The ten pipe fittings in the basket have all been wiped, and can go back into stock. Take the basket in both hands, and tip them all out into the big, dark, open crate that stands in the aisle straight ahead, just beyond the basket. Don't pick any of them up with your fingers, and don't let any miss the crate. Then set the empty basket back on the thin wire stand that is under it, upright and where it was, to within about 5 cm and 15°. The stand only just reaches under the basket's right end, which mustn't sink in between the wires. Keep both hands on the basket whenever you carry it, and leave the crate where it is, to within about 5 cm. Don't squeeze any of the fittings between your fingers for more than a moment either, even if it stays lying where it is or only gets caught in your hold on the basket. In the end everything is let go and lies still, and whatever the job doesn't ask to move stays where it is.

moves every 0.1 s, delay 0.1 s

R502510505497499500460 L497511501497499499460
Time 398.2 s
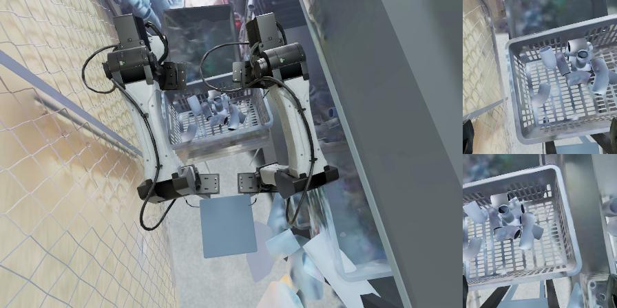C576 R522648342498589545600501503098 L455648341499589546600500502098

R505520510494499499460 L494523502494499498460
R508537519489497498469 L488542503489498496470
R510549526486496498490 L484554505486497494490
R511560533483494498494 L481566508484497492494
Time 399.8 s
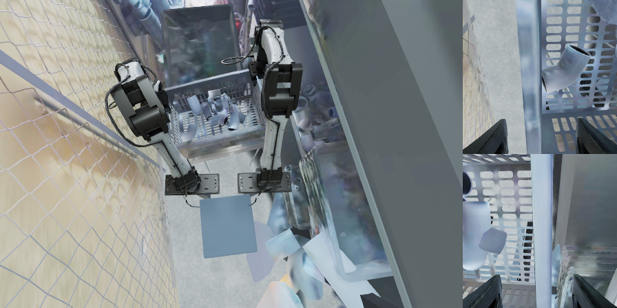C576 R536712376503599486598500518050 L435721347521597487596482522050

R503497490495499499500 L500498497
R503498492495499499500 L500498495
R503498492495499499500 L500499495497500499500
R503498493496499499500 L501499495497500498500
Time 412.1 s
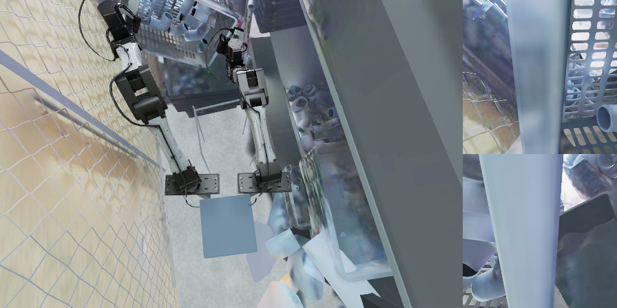C576 R496727451469513594581555519011 L406674437488519597585553500010

R524401501549521508490 L524409489553523508491
R525402494549520507490 L524412483554523507491
R525403489550520507490 L523415477556523507491
R525403482551520506491 L523416470558523507491
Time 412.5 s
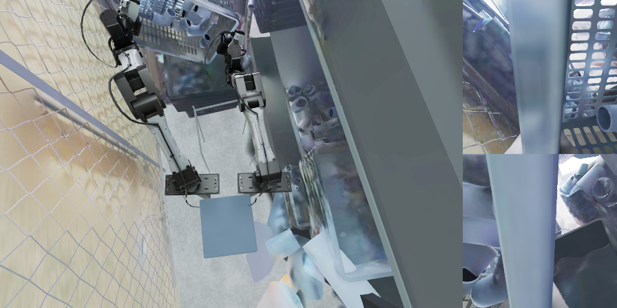C576 R498726452477499597583552520010 L406676438494510599586551501010

R525404477551519505491 L522418464561523507491
R524405475548517505491 L522417461561523507491
R522407475545515505490 L520417457561521507491
R519410477540513505490 L520416457559520508491
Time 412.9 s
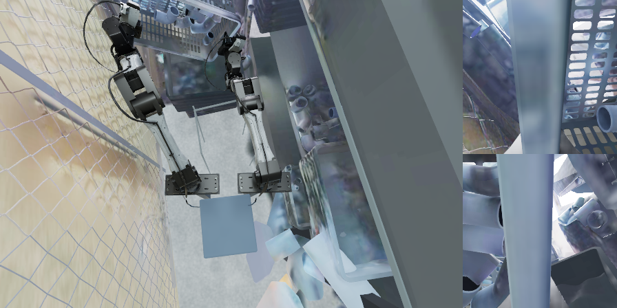C576 R502723451485482597586546522011 L407679438499501600588548500010

R516413479536511505490 L520415457557518508491
R514418480533509506490 L519416457554517509491
R512424482530507507490 L520417458551515510491
R511429483527506507490 L520418459548514511491
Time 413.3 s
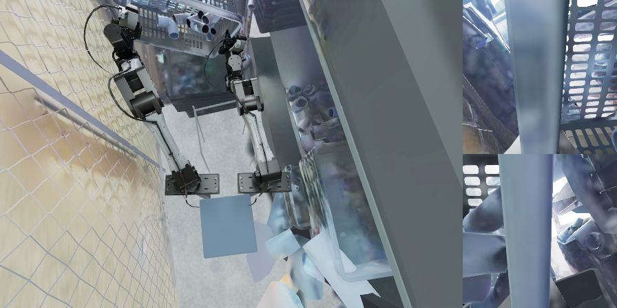C576 R504718450490472595589541522011 L407678438503490599589545502010

R509437484524504508490 L521421460544513512491
R507443485522503508490 L523422463540512513491
R506450487519501509490 L524422466536511514491
R505461489515499509490 L525428469531509515491
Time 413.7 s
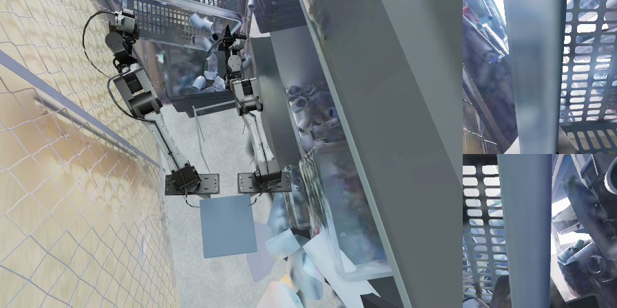C576 R504709448493461592591536522010 L406674435505476597591541506010

R504473490511498509490 L524437473527508515491
R501482492507496507490 L522446475523507514491
R499488495504495507490 L519452478521506514491
R498491497502495506490 L518456479519505513491
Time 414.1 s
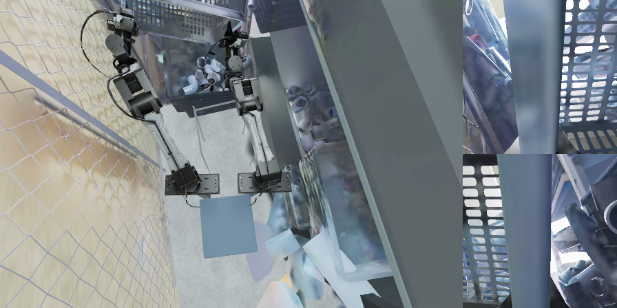C576 R506703446498452588591536522011 L407667433508466594591542507010

R496494498501494505490 L516460481517504512491
R495497500500494504490 L513466482515502511491
R495498501499494504490 L511470485513501510491
R496498501499495503490 L509474487512500508491
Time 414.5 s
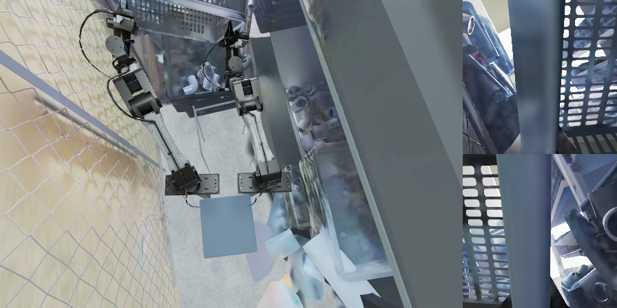C576 R507701446499450587589538523011 L409663431513460591589545507010

R496498501499496501490 L507478489510500506491
R496497501 L504483492507499504491
R496496501 L501488495505498502491
R497497501 L499492498502498501491
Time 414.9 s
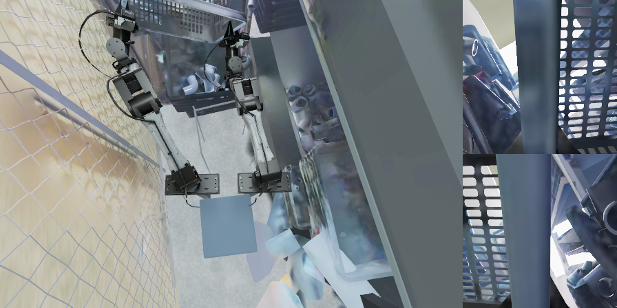C576 R506701446498450587587542526011 L412658428518454587587549509010

R497500501 L498496499
R497502501499500497490 L498500501
R497504501499500497490 L497502501
R497505501499500497490 L497504502
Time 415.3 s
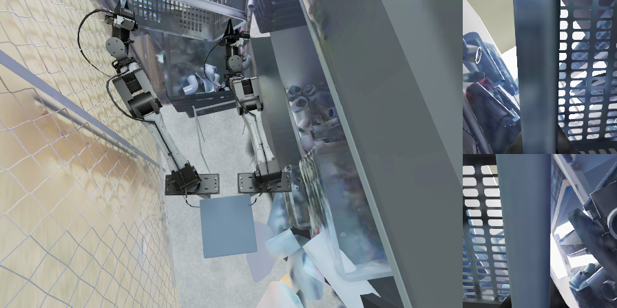C576 R506700446498450586586543527011 L412656428518452586586550510010

R497505501499500497490 L497504502
R498505501499500497490 L497504502
R498505501499501497490 L497504502
R499505501 L497503501
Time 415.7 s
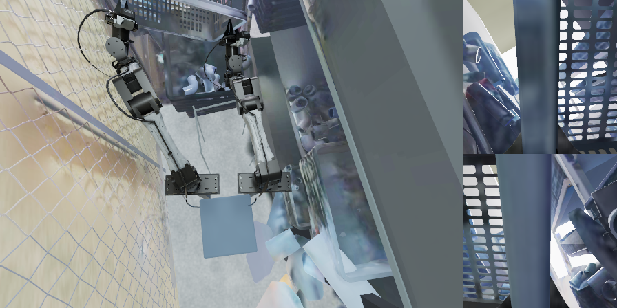C576 R506700446497450586586542527011 L412656428518453586586550510010

R500504500 L497503501
R501503500 L498502501
R501503500
R501502499
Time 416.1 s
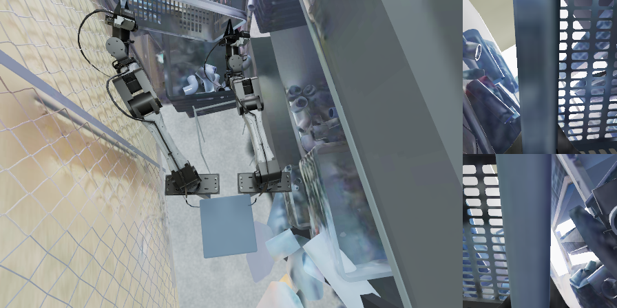C576 R506700446496451587587542528010 L412657428517453587586550510010

R501502499
R502502499
R502502499
R502502499
R502502499
R502502499
R502502499
R501502499498501498490 L499501499498498499491
R501502499496499497490 L498502499496497498491
R501502499490496495490 L497506497490494496491
R502497499486494493490 L497505495486492494491
R500490499481490491490 L497503491482490492491
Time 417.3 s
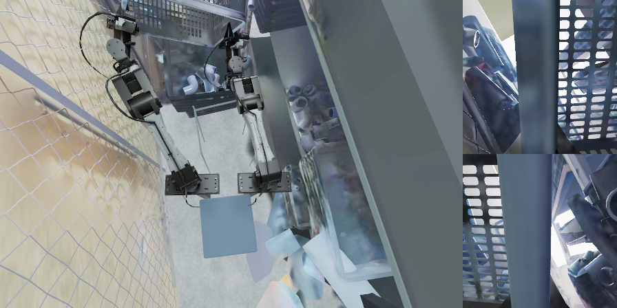C576 R505706445491460591587542527010 L410663427510463592587548510010

R501485499479488489490 L497501489479489491491
R502488497474487487490 L497506487475487489491
R502495496470486486490 L496514486471486488491
R504505492466485485490 L496525484467486486491
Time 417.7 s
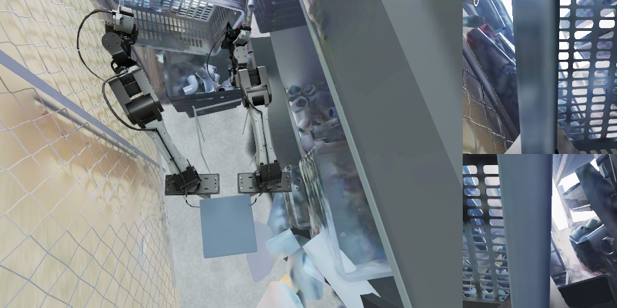C576 R504701444477481595587540529011 L408663423496482598590542511010

R503513489464484483490 L496535482464485485491
R504519483462485482490 L497542477462486484491
R504523478461485482490 L498547473462487483491
R510524465460486479490 L503553462460488481491
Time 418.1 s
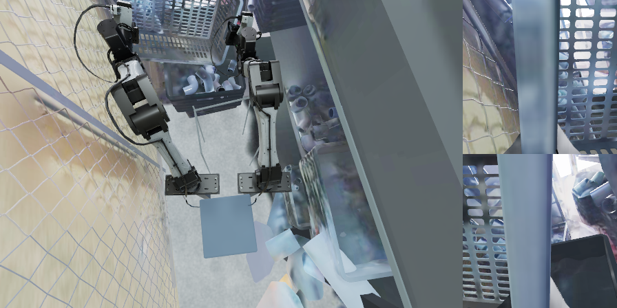C576 R505701441462516591587539530011 L408667417480516597593534513010

R516520456459486478490 L508555454460489479491
R528511440458487475490 L519556439459490475491
R538502428458488472490 L529555427458491473491
R547498415457490471490 L538557416458493471491
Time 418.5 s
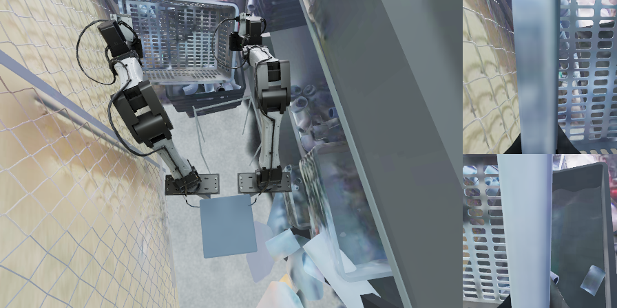C576 R508707426458562566590532528011 L409684399475561575597520516010

R552500406456492469490 L544563408457495469491
R553507403457494471490 L547568408458497470491
R554514401457496472490 L548572409458499471491
R552517407461498474490 L549569417462501473491
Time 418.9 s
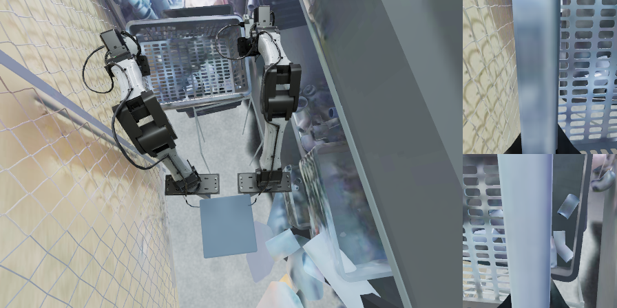C576 R519706405471588537594520526011 L419696375487587548598503520010

R551514414464499477490 L548563424466502476491
R549511420468500479490 L547556430470503478491
R548511421470501481490 L547552433471504479491
R546513423471502483490 L545549436473505481491
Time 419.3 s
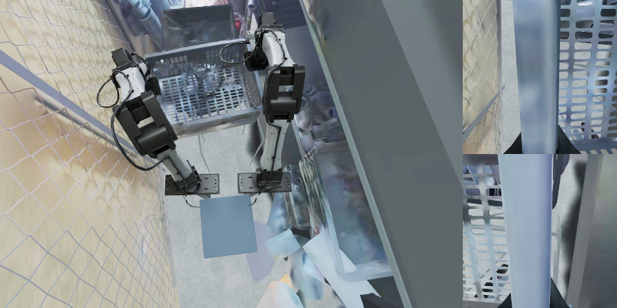C576 R528710390485597517596511524011 L427709360501596527597493522010

R544513426472502484490 L544547438473506482491
R539510435475502486490 L538540447477505484491
R535506443478502488490 L534533455479505486491
R529502453481502489490 L527526464483505488491
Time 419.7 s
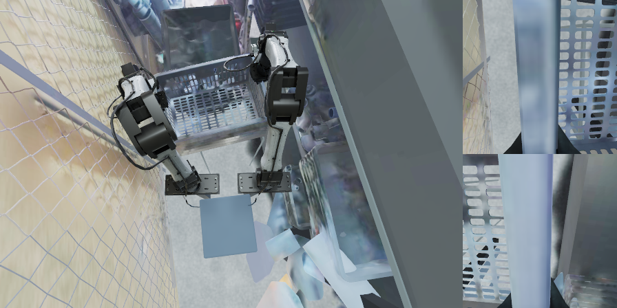C576 R536714377494600502597505523011 L435719348510599513596487523011

R525499458483502491490 L524522469485505489491
R523499460484502491490 L521520471485505489491
R523499461484502491490 L521519472486505490491
R522499461484502492490 L521519472486505490491
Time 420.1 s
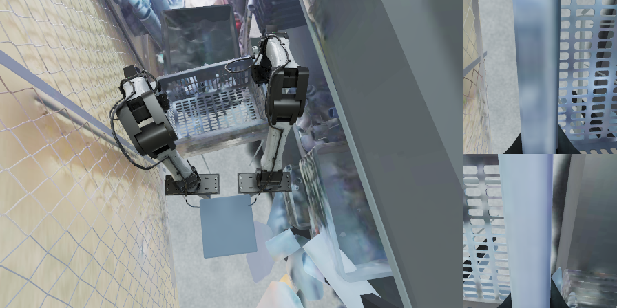C576 R536715377495600501597505523011 L436719347511599512596486523011

R522499461484502492490 L521519472486505490491
R521499463485502492490 L519517473486505490491
R516498467486501493490 L515513477488504492491
R510498474489500495490 L510506481491503495491
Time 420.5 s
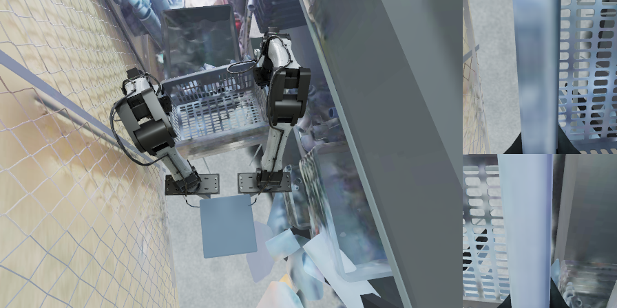C576 R540715372499600495598502520011 L439723344517598506596482522011

R506498480491499497490 L506502485493502497491
R505498482492499497490 L505501486494502497491
R505498483493499497490 L505501487494502497491
R504499486494499498490 L504501489495502498491
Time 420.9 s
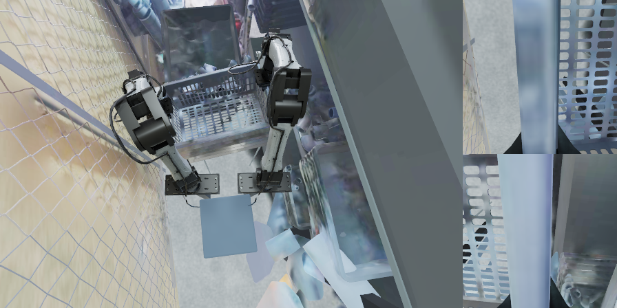C576 R541714370500600493598501519011 L440724343518598504596482521011

R502500490495499498490 L502501492497502499491
R500501494497498499490 L501501495
R499501497 L499501498
R499501499
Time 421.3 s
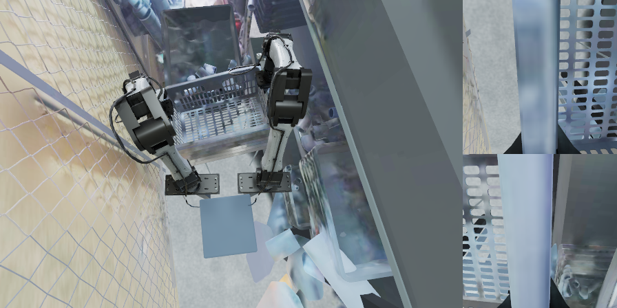C576 R542714368502599489598500519011 L441724340520598500596480521011

R498501500
R498501500
R498501500 L498500501
R499501500 L498500501
R499501500 L498500501
R498501500 L498500501
R498502500 L498500501
R499501500 L498500501
R498501500 L498500501
R498506500 L498505501
R498512501 L498510502
R498519502 L498517503
R497524504 L497522505
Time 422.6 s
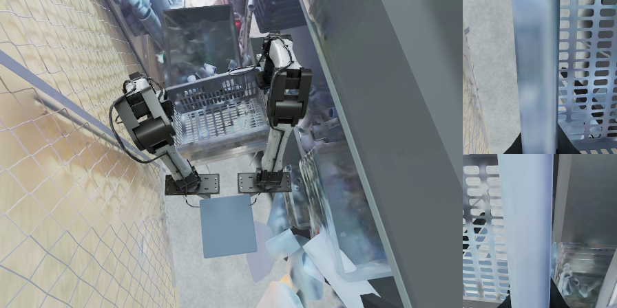C576 R542715367503599488598500519011 L441725340521598499596480521011

R497524506 L496521506
R495525507500498502490 L495518506502500503491
R494523507500497503490 L494514506502500503490
R494523506499497503490 L493512506501500504490
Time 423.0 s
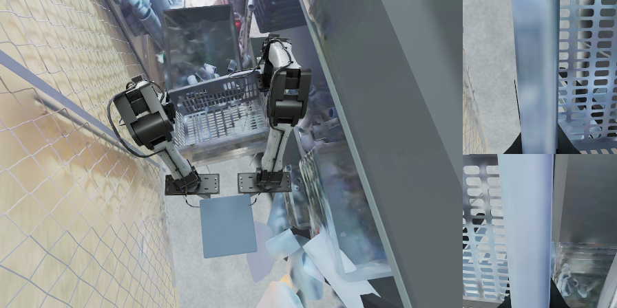C576 R543718366505599488598497518011 L442730340523597499595478521011

R494520505499497503490 L493509505501500504490
R494518504499497503490 L494506504501499504490
R495516503499497503490 L494504503501499504490
R495515503499497503490 L494504503501500504490
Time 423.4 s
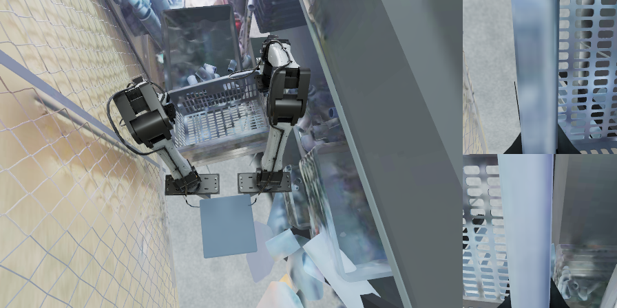C576 R543719367505599488598497518011 L442732340523597499595478520011

R495515503499497503490 L494503503501500504490
R495515503499498503490 L494503503501500504490
R495514502499498503490 L494503502500500504490
R495513501498498503490 L495502502500500503490
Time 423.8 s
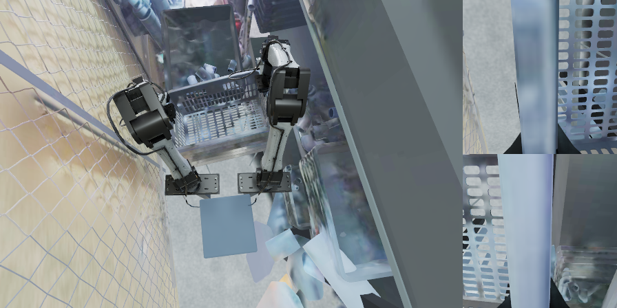C576 R543720367504599489598498518011 L442732341522597500595478520011

R496512501498498503490 L495502501500500503490
R496512501498498503490 L495502501500500503490
R496512501498498503490 L495502501500500503490
R496511501498498503490 L495502501500499503490
R496511501498498503490 L495502501500499503490
R496511501498498503490 L495502501500500503490
R496511501498498503490 L495502501500500503490
R496509501499498502490 L496501501
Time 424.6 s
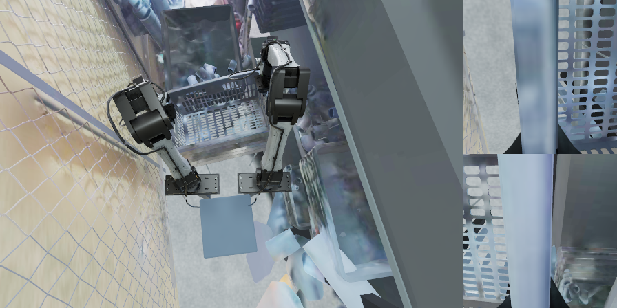C576 R542721368503599489598499518011 L441733341522598500596479520011

R498505501 L497500501
hold
hold
hold
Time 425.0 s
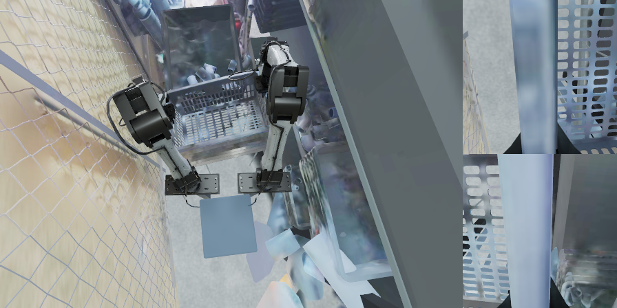C576 R542723368502599489598500519011 L441733341521598500596480520011

R499498499500499500540 L499498501500500501540
R499496500500499500540 L499495501501499501540
R497489499502503501534 L501487503501494500533
R491482497503509503506 L508478507504487494506
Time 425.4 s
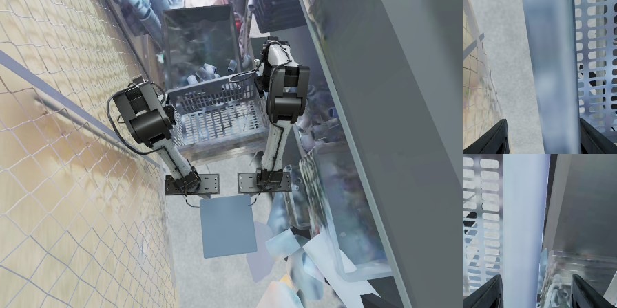C576 R544723369505599490596498529050 L437734339512599496599488509050

R486468495505512505500 L510461509507484492500
R484454495507514506500 L511446511509482491500
R482446493508515507500 L511437513510481491500
R481444492508515508500 L513435511510481490500
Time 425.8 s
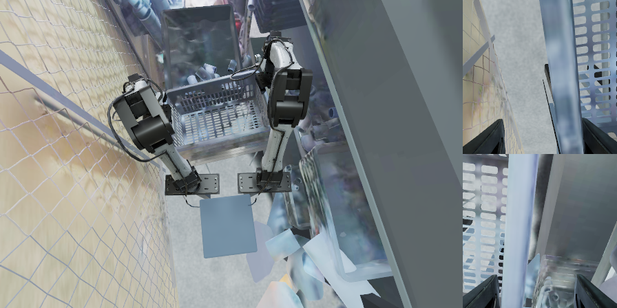C576 R545712371506600499595494532054 L433723340507600500600493506054

R481454491505515508500 L517447507507482488500
R480465489503515509500 L520458504505482487500
R480482488499515509500 L522474504504483486500
R481493487497515509500 L523483505504483486500
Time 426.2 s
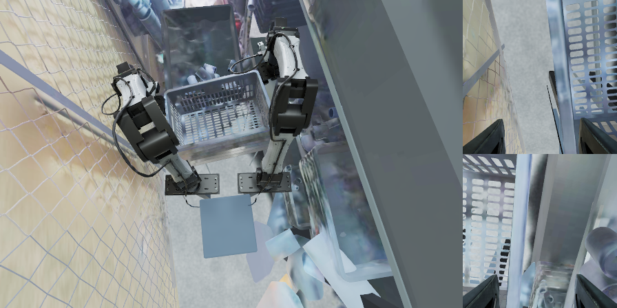C576 R545699372507599508595491531054 L432711340505600504600494507054

R481497489497515509500 L522487506505483486500
R482497490498515509500 L520487509506482487500
R482497491498515509500 L520487510506482487500
R484497493499514508500 L520487510506482487500
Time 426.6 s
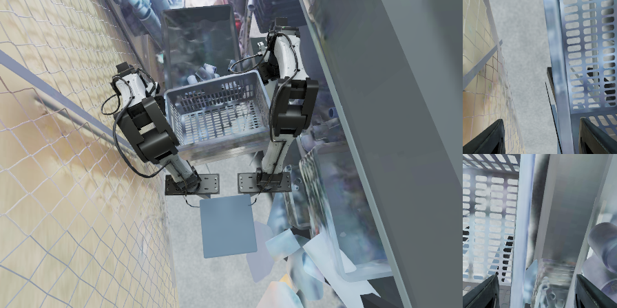C576 R544699370505600506595494530054 L433710339507600502600493507054

R487497494499513506500 L519488511506483488500
R491498496500512504500 L516491511506484489500
R495500497499511503500 L514495509505486490500
R499502498499509501500 L512498507503488491500
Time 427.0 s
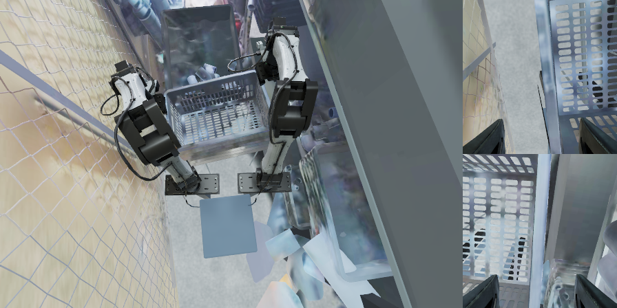C576 R540698369500600506597499526054 L435708340510599506599489512054

R501503499499507500500 L509499506502490493500
R501503499499505500500 L506499504501492495500
R501503499 L503500503500494497500
R501503499 L501501501500496499500
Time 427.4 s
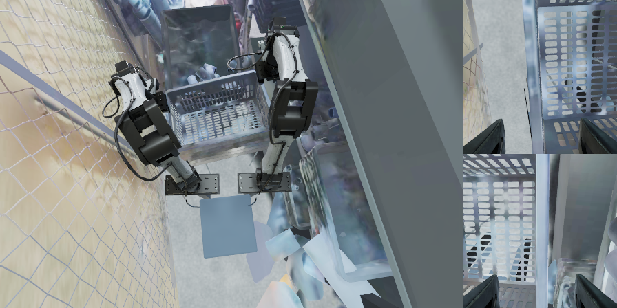C576 R540698369499600506598500519054 L437707342516598509597483519054

R501503500
R501503500
R501502500 L499502500
R501502500 L499502499
